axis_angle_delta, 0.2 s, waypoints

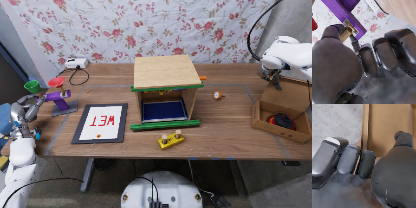R 563 -531 165, -22 -86 -47, -97 15 19, 48, tips -63 -135 230, -61 -194 232, -20 -142 134, -1 -145 130, 17 -145 120. L 535 576 132, 88 -44 -18, 45 89 0, 14, tips -72 155 213, -73 180 215, -35 150 115, -16 152 116, 7 157 113. Camera 42 28 609, 68 1 -74, 0 -100 -1

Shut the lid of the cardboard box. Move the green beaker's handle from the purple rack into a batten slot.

right position: -2.3 1.0 0.9; rotation: 0.67 -0.74 -0.03 3.9; gripper: 5.0; thumb: 0.0 0.0 0.0; index: 0.0 0.1 0.0
left position: -1.1 -0.4 -0.1; rotation: -0.64 0.22 0.73 0.1; gripper: 0.0
